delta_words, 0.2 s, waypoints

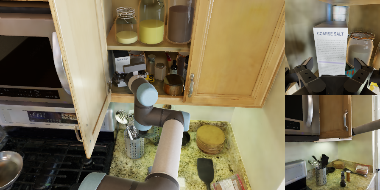R -79 553 923, -34 19 92, 94 0 35, 85. Camera 1166, 0 60 80, 100 0 0

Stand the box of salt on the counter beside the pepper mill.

R left 10 away 20 tipnear 1 tipright 1 open 1
